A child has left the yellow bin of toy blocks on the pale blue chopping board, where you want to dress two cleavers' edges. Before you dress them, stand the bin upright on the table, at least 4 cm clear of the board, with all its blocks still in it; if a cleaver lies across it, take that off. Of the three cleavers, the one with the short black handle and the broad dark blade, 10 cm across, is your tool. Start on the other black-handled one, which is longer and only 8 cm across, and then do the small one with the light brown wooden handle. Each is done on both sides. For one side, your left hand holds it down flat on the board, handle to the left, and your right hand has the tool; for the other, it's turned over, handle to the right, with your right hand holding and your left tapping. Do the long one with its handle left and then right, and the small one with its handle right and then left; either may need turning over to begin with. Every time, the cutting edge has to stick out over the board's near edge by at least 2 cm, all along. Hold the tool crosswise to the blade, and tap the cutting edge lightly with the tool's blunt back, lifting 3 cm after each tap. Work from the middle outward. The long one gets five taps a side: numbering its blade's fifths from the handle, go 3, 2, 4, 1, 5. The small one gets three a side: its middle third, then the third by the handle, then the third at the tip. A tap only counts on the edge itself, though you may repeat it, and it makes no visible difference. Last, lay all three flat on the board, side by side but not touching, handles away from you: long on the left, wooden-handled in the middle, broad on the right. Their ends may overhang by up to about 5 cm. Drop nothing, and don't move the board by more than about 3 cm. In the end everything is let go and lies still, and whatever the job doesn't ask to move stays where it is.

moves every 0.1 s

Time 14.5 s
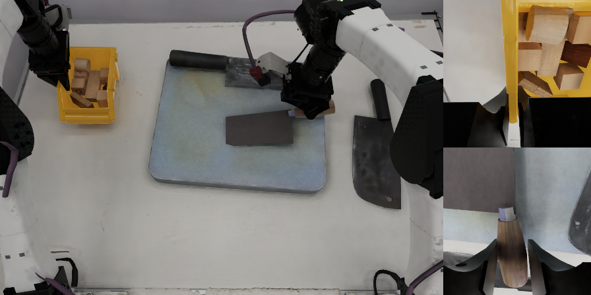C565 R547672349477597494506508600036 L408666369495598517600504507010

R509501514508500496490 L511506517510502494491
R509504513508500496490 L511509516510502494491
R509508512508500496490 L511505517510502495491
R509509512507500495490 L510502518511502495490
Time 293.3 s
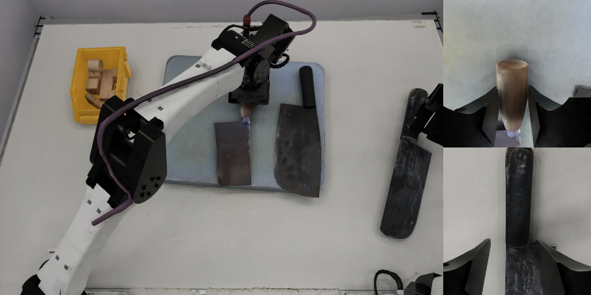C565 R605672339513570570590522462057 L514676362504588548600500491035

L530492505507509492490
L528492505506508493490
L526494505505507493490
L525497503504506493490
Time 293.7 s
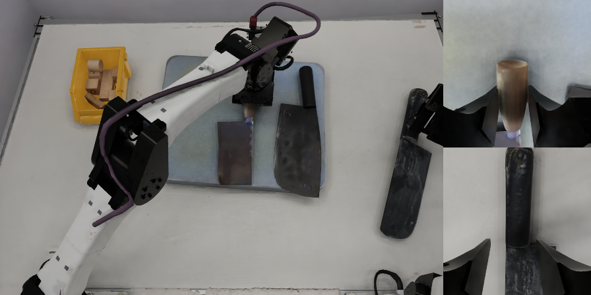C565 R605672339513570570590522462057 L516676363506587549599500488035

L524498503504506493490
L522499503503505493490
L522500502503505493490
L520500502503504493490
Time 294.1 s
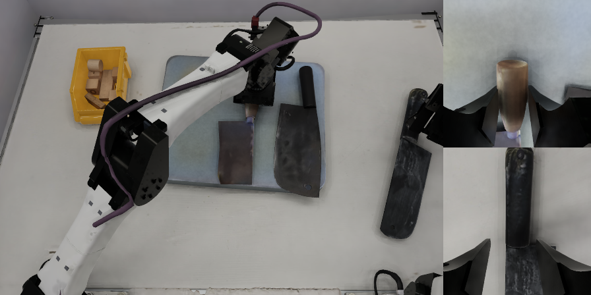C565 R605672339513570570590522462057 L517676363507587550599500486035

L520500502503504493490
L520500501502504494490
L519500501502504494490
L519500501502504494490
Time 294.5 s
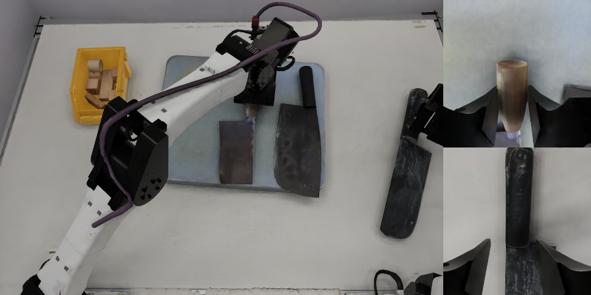C565 R605672339513570570590522462057 L517676363509586550599499486035

L518500501502504494490
L515500501501503495490
L511500501501502496490
L508500501500501497490
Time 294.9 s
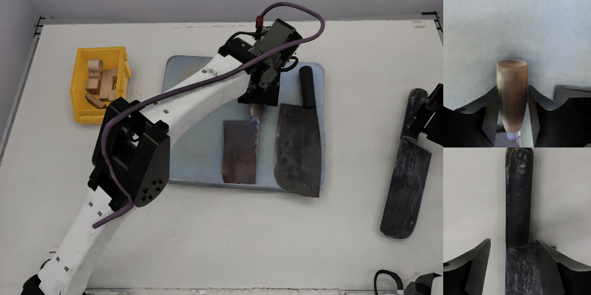C565 R605672339513570570590522462057 L520676363512585551599496484035

L506499501
L504499501
L504499501
L504499501
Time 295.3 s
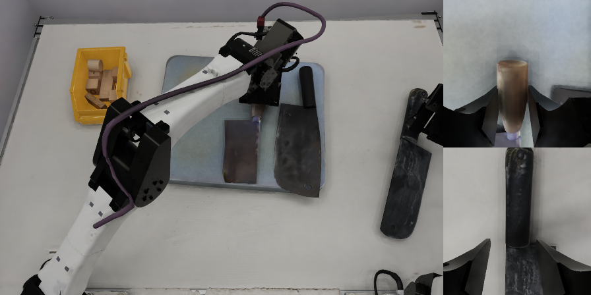C565 R605672339513570570590522462057 L521676363513585551598496483035

L503499500
hold
hold
hold
L499500500500500500514
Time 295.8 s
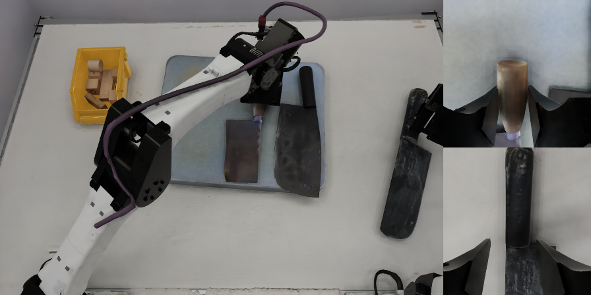C565 R605672339513570570590522462057 L522676363514585551598495482035

L499500499500500500514
L499500499500500500514
L495501500
L493501501
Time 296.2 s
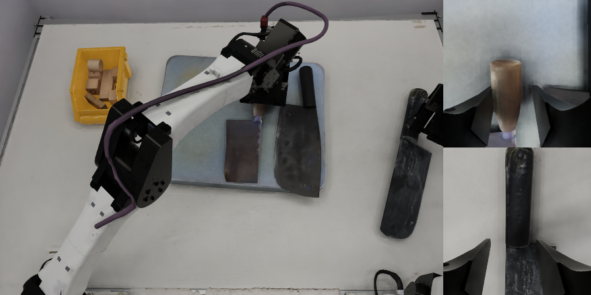C565 R605672339513570570590522462057 L523676363516584551598493481048

L493501500
L494501500
R500504502 L493490497
R501509504 L492480494
R501514506 L492466490
R501518508 L491452486
R501519508 L480443484501497502500
R502517509 L472435486504496500500
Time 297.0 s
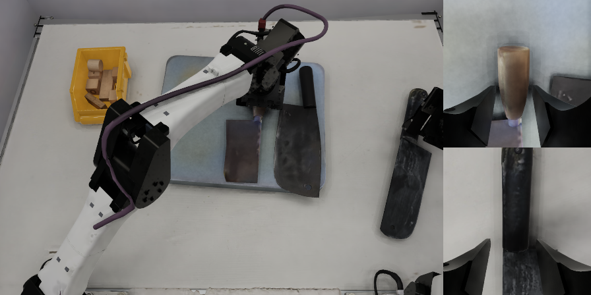C565 R605677340512572569590522461057 L520674359512588547598496482049

R502512509 L474435491507496499500
R502510509 L467438496509495498500
R502510509 L464447501509495498500
R502511508 L456459500508495499500
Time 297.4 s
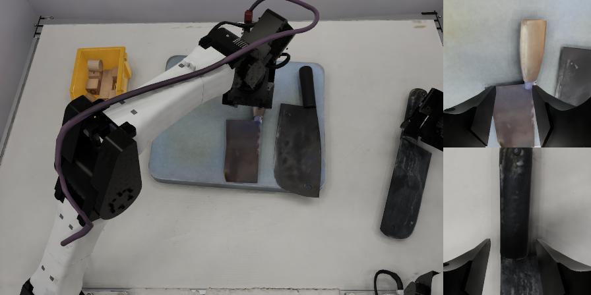C565 R605679341512571569590522462057 L511664353510588547599497484049

R501512508 L453459505509495499500
R501512507 L454457507510496498500
R501511507 L456454508511497498500
R501510507 L457455507511498498500
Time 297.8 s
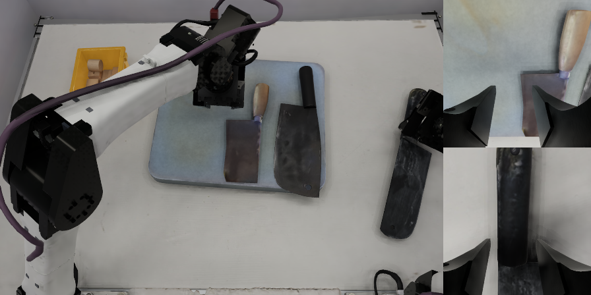C565 R606682342512571569590522462057 L496660352507587548600498491049

R500509507 L456458506511499498500
R500508506 L456461505510500499500
R500507506 L456463504510500499500
R501506505 L457463504509501499500
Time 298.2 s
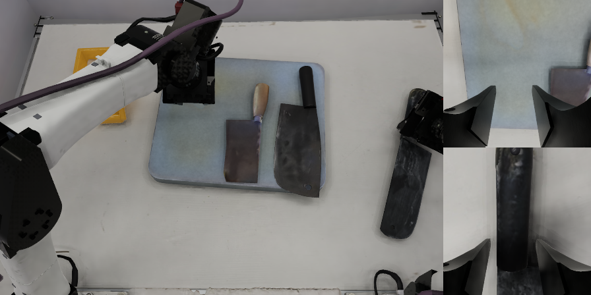C565 R606683343512571569590522462057 L482655351504586551600498495049

R501506505 L458465502509501499500
R500506504 L457465502509502499500
R500505504 L457466501509502499500
R500504504 L457467501508502499500
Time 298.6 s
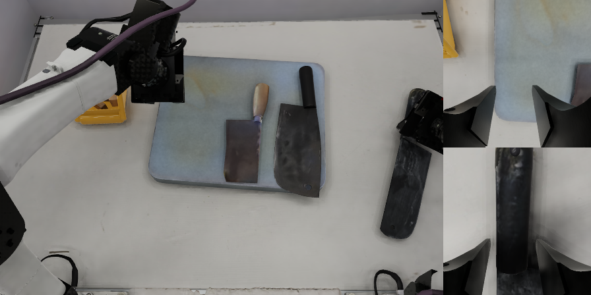C565 R606683343512571569590522462057 L468651349503585553600498497049

R500504503 L457468501508501499500
R500504503 L457470501508502500500
R500504503 L457471500508502500500
R501503502 L456472499508502501500
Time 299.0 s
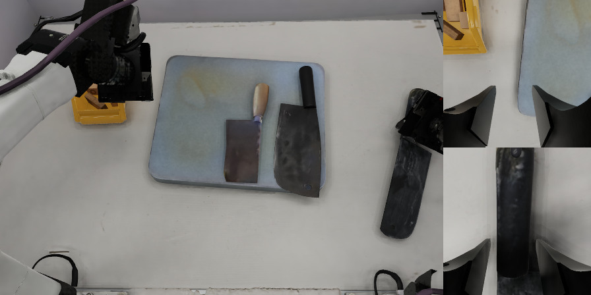C565 R606684344512571570590522462057 L455648348502584554600498500049

L456471500509502501500
L459472500508502501500
R500502498 L471475501508503501500
R500502498 L477477502508503501500
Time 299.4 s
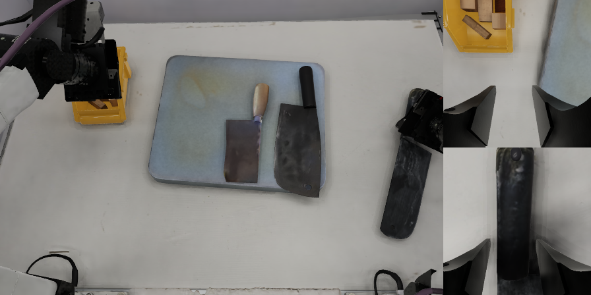C565 R606684345513570571590522462057 L440644348500583556600498503049

R500502498 L481480500507503501500
R500501498 L481479501507502501500
R500502498 L481478503508502501500
R500502498 L482478503508501502500
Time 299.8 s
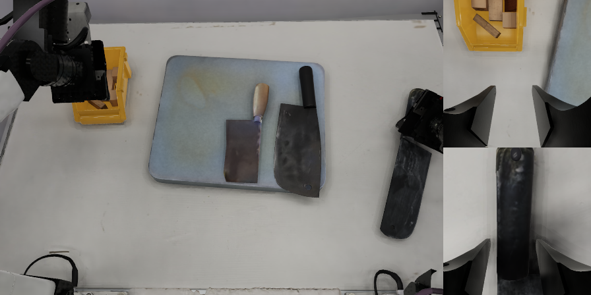C565 R606684345513570571590522462057 L436643347500583556600498504049

R500502498 L486480502507502502500
R500501498 L489480503507502502500
R500501498 L489480503507502501500
R500501498 L488480503507502501500
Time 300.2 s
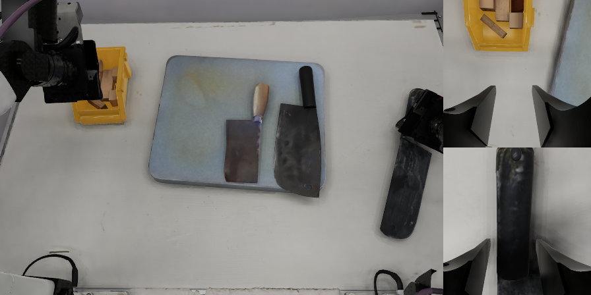C565 R606684345513570571590522462057 L432642347499582557600498504049

R500501498 L488480502507502502500
R499501498 L492480502507502502500
R499501498 L495481503507502502500
R499501498 L497482503507502501500
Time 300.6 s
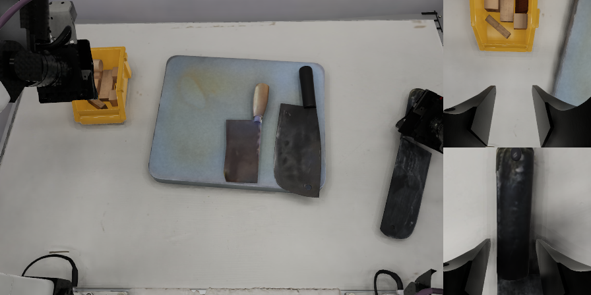C565 R606684345513570571590522462057 L431642346499582557600498505049

R500501498 L497483503507502501500
R500501498 L497482503507502501500
R499501498 L497481504507502501500
R499501498 L497482505507502501500
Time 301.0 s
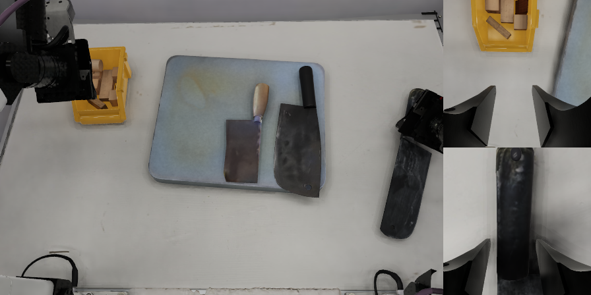C565 R606684345513570571590522462057 L430640346499581559600498504049

R499501498 L498487505505501501500
R500501498 L499494504
R500501498 L500498503
R500501498 L500499502
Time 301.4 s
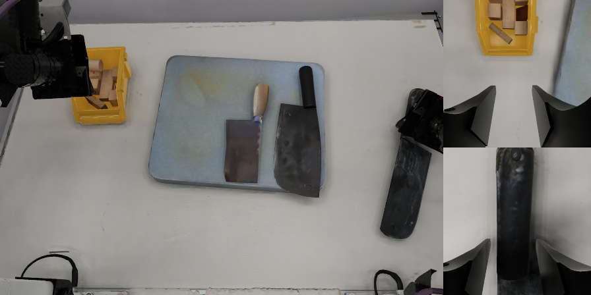C565 R606684345513570571590522462057 L430638347499579562600499503049

R499501498
R499501498
R499501498
R499501498
R499501498
R500501498499500500460
R500501498499500500460
R499500500500499500460
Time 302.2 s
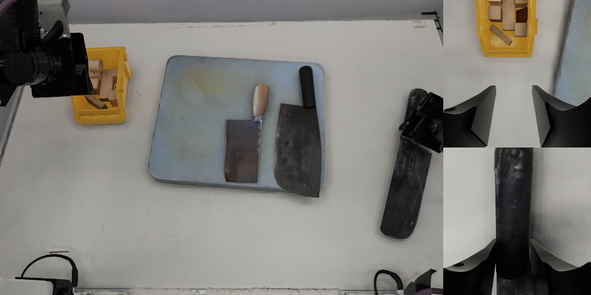C565 R606685344513570570589522461039 L430637347499578563600499503049

R500499501501499500462 L500502500
R500499501501499500462 L500502500
R500499501501499500462 L500502500
hold
